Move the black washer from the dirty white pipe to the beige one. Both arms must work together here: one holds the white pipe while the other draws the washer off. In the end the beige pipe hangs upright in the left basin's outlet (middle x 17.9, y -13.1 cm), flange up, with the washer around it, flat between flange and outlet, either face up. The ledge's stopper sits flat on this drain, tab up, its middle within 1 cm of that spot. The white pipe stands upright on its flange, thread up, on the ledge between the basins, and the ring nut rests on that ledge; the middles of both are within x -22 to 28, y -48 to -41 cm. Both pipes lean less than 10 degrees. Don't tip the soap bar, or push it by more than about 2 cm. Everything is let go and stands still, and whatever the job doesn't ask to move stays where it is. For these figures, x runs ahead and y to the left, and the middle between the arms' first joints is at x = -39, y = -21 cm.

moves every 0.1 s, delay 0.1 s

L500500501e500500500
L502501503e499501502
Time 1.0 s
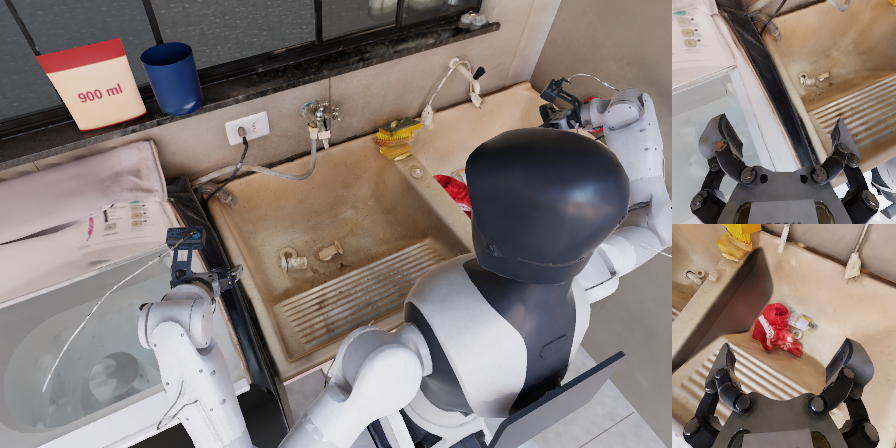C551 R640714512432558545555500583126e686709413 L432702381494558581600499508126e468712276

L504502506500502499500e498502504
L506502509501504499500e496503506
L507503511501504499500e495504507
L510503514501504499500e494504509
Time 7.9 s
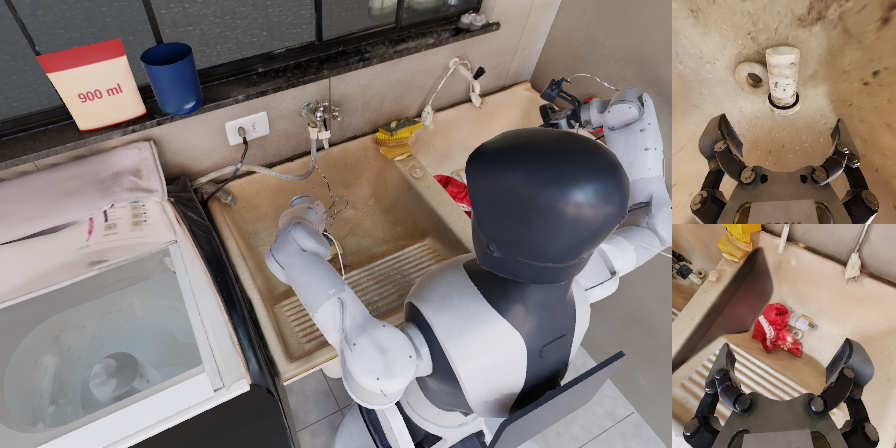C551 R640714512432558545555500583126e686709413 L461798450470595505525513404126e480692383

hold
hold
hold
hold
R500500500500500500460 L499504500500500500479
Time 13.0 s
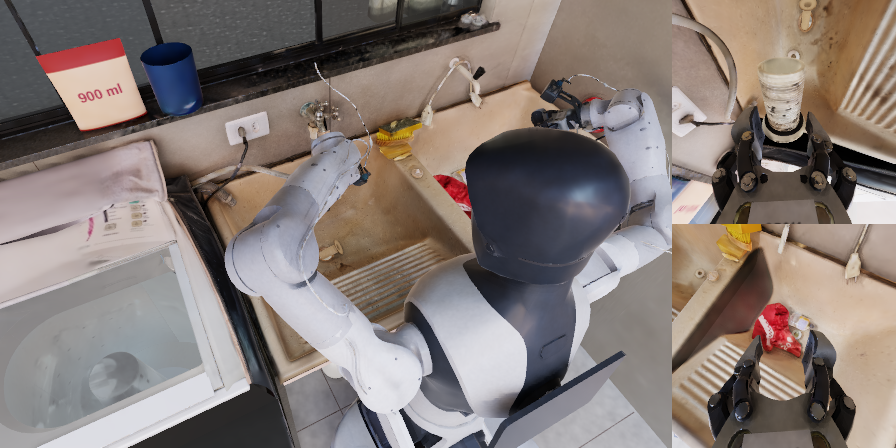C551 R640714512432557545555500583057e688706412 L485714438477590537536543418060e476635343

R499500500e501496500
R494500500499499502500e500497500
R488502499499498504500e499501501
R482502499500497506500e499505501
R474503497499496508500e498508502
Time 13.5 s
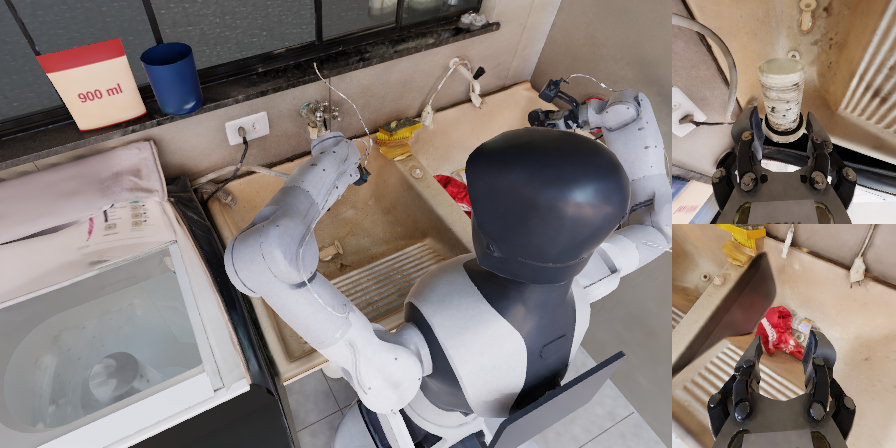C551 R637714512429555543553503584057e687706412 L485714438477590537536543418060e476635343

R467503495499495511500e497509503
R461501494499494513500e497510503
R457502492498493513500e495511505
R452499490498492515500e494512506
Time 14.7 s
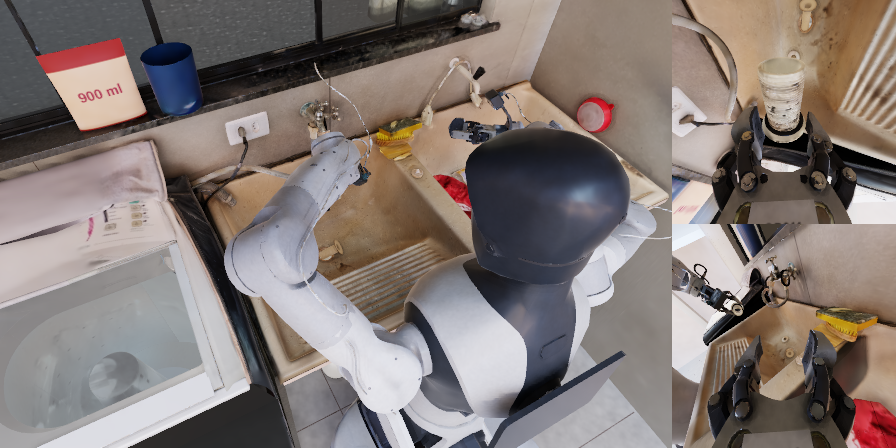C551 R575703494401494509506539592057e677718422 L485714438477590537536543418060e476635343

R442478464489488517500e481502517
R445478462489488515500e480500518
R448481462488488513500e480497518
R451483462487489512500e479493518
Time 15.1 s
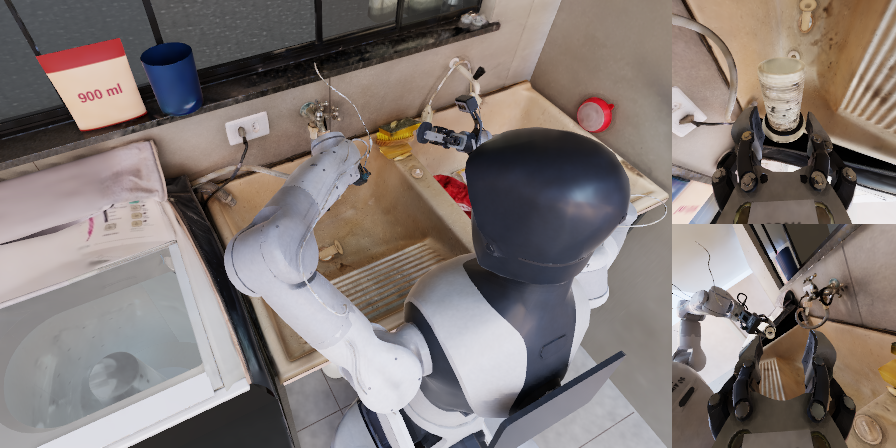C551 R552693480405470496480551583057e669718429 L485714438477590537536543418060e476635343

R454487462487490509500e480491517
R457491462487491506500e480488516
R460496464486492504500e480486515
R463501467487493502500e480484514
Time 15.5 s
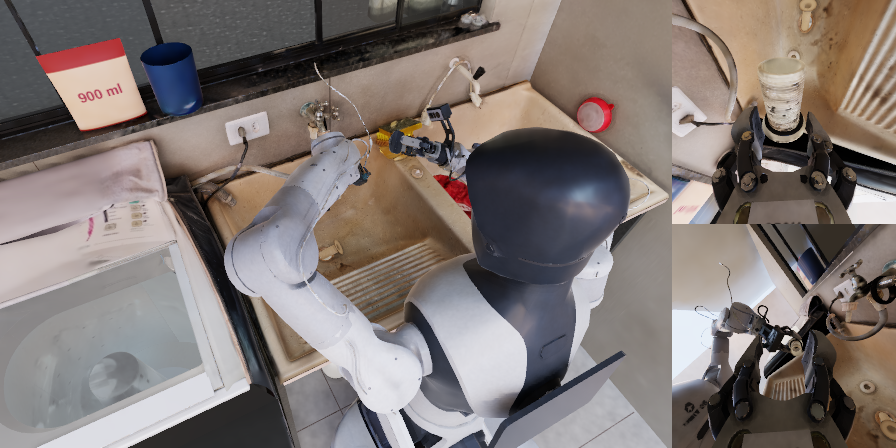C551 R534687466410457491463563568057e661714436 L485714438477590537536543418060e476635343

R467506470488494500500e481482513
R471511473488496498500e483480511
R475516477489498496500e484479509
R478519481490499494500e486479508
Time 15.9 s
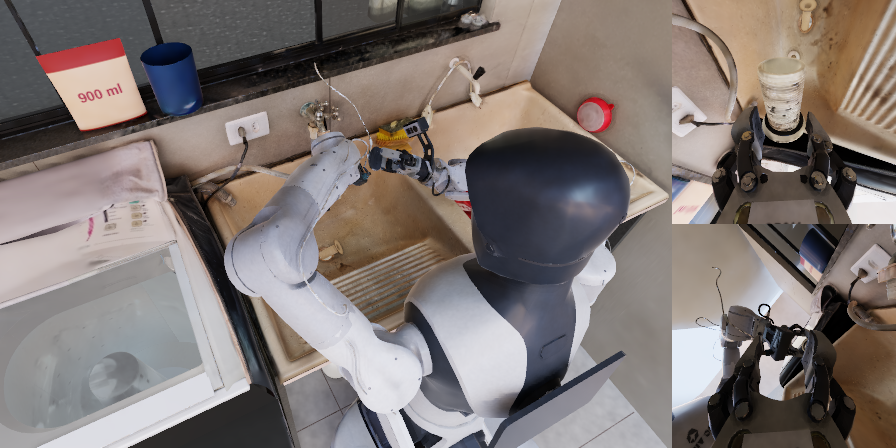C551 R521689455411455494459574553057e654707441 L485714438477590537536543418060e476635343

R482521485491500494500e487479506
R486523489492502494500e488480505
R490524492493503493500e490481503
R494523495495503493500e492482502
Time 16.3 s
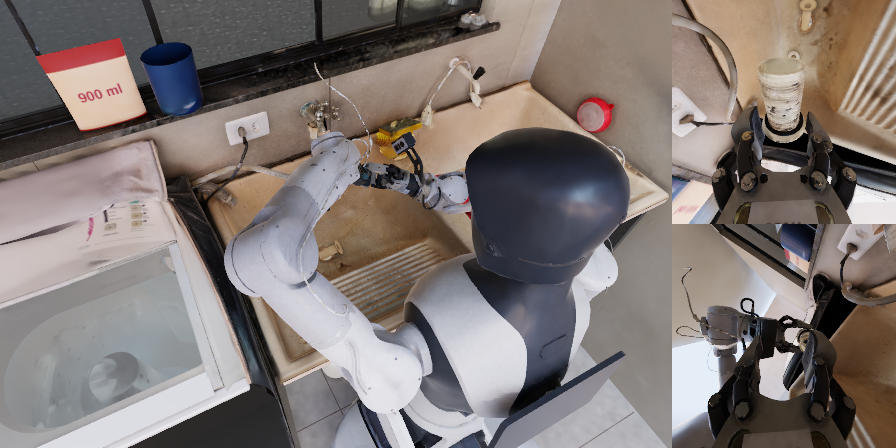C551 R514697450407463501467583544057e649698444 L485714438477590537536543418060e476635343

R496522498496503493500e493483501
R498520501496504494500e493485501
R500517502497504495500e495487500
R500514502498503496500e496490500
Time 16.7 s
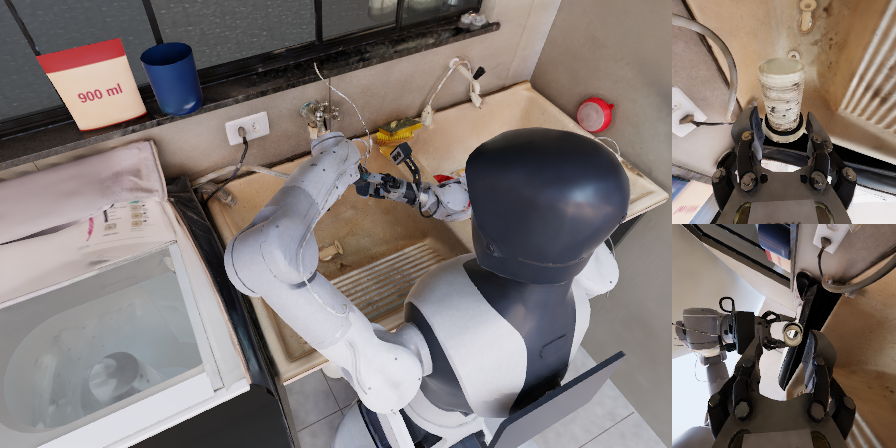C551 R513706450404472508477588541057e646691444 L485714438477590537536543418060e476635343

R500510502498502497500e497494500
R500506500e499497500
R500503500e499499500
hold
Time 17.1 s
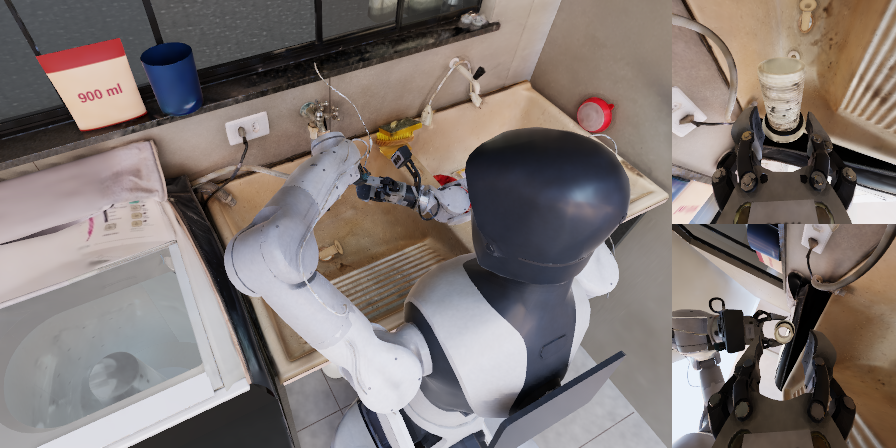C551 R513709451404476511481590540057e645689444 L485714438477590537536543418060e476635343

hold
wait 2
R488499493500501500500
R475497486
R469497481
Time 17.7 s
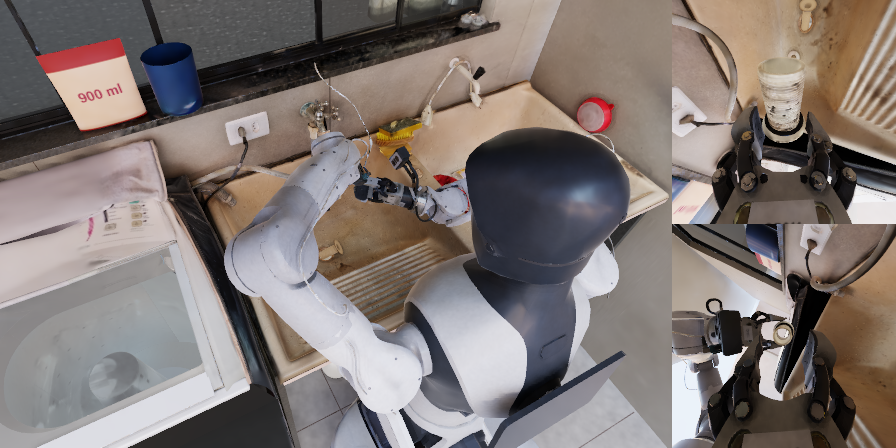C551 R510709450404476512482590540057e641688445 L485714438477590537536543418060e476635343

R469499484
R472500486500500499492
R476500488500500499492
R481499491500500500495
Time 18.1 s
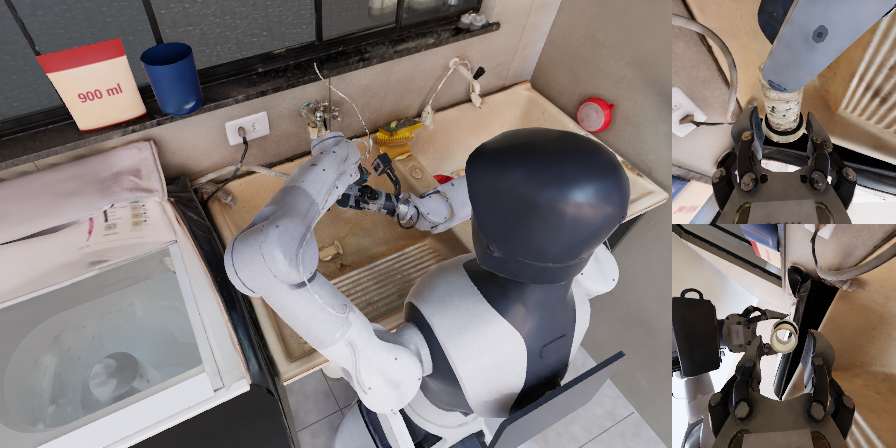C551 R498709443404476511483590540052e630688446 L485714438477590537536543418060e476635343

R489500495
R491501497
R490501497
R490500495
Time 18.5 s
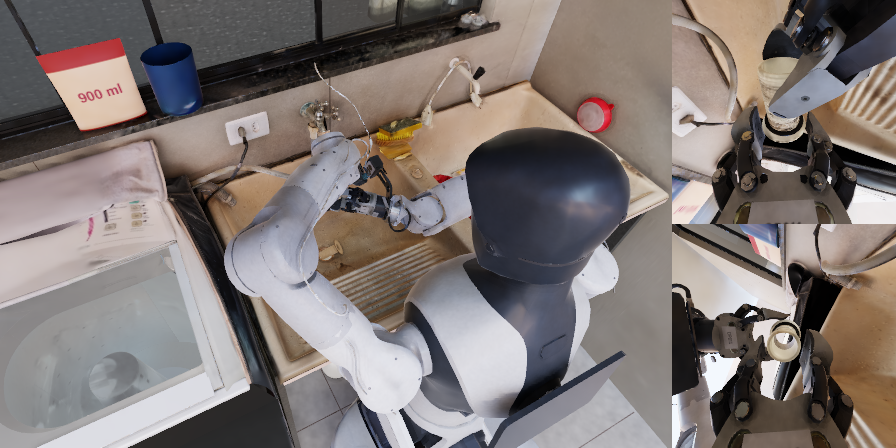C551 R493709441404476511483590540049e624688446 L485714438477590537536543418060e476635343

R492500497
R493500498
R493500498
R493500497
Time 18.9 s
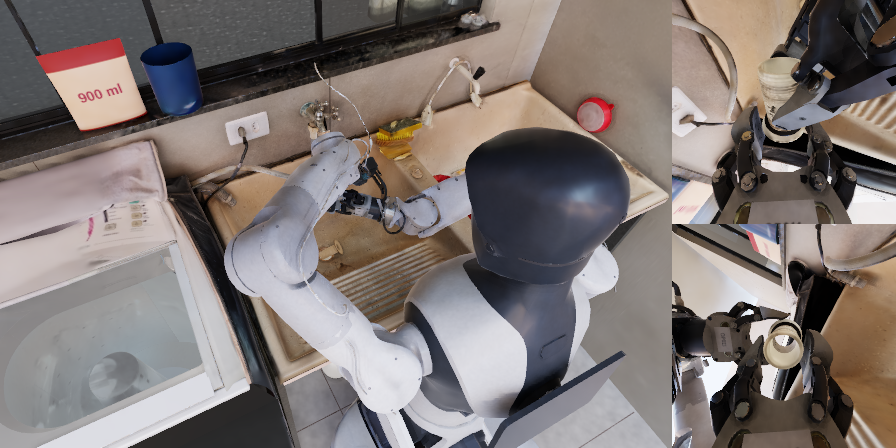C551 R490709439404476511483590540049e621689446 L485714438477590537536543418060e476635343

R493500498
R496501499
hold
hold
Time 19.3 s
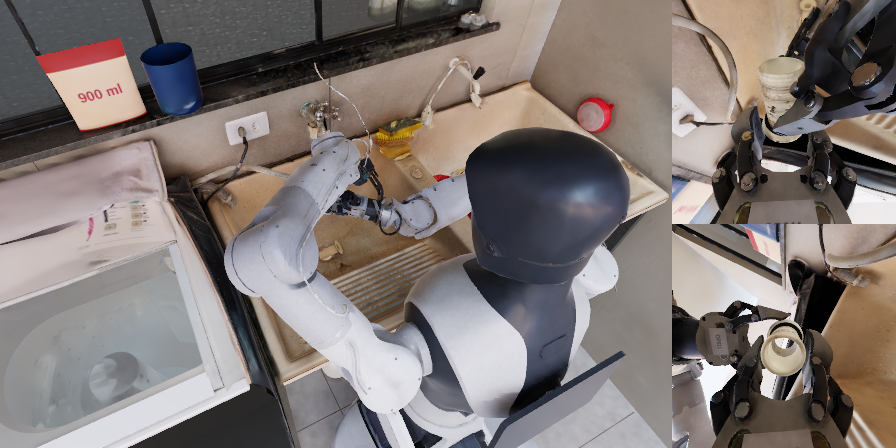C551 R488708439404476511482590540049e619689446 L485714438477590537536543418060e476635343

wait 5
R497500499
R494500498
R495500498
R497500499
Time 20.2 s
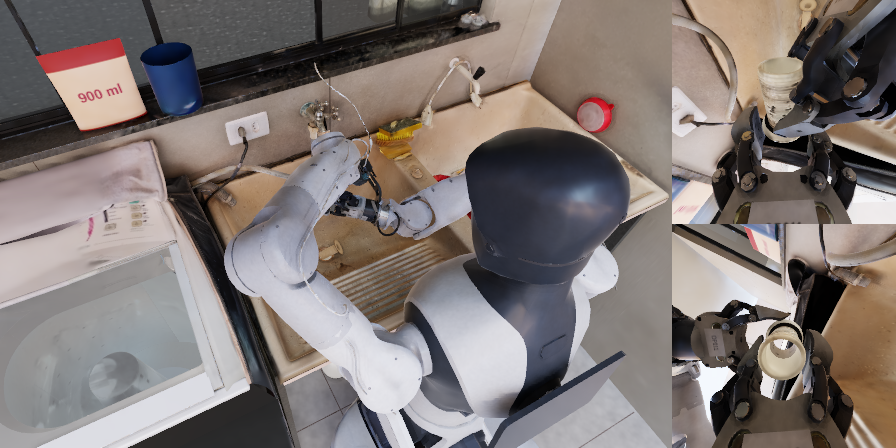C551 R487709438404476511482590540049e618689446 L485714438477590537536543418060e476635343

R497500499
R496500499
R496500499
R496500498
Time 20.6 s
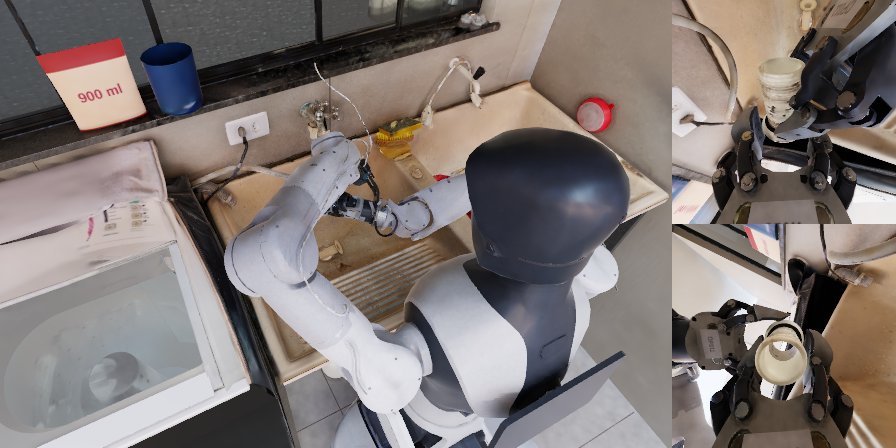C551 R485709438404476512483590540049e616689446 L485714439477590538536544418060e476635343

R500500500
R500500500
hold
hold
